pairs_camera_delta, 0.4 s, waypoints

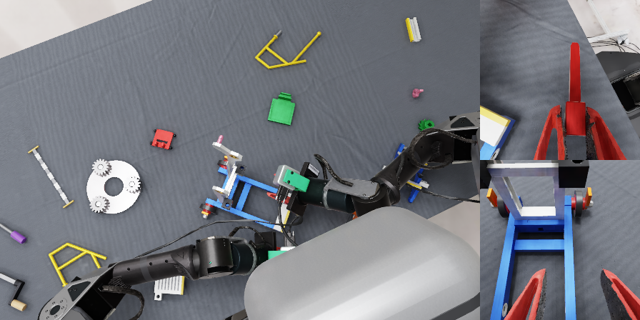R 87 59 830, -69 -11 71, 37 -90 22, 42. L 103 222 824, 66 19 73, 2 96 -27, 14. Camera 923, 0 -23 -97

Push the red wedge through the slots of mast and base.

R: position x=-9 y=+7 z=+46 rotation rx=-1.0 ry=+2.3 rz=-1.1 | L: position x=-105 y=+5 z=-22 rotation rx=+0.5 ry=+2.2 rz=+4.9 grip=-14
